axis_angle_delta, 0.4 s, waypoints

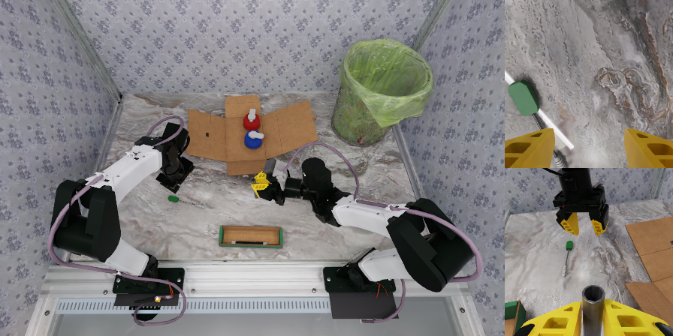R 243 -10 151, 26 93 -24, 96 -27 -1, 13. L 301 237 68, 18 3 -98, 83 -53 14, 47. Camera -112 -1 853, 50 0 -87, 0 -100 -1

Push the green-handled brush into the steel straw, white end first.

right position: 0.0 0.0 0.0; rotation: -0.12 0.09 -0.99 0.1; gripper: 0.0
left position: -3.0 2.2 -0.1; rotation: -0.09 0.57 0.81 12.0; gripper: 4.6
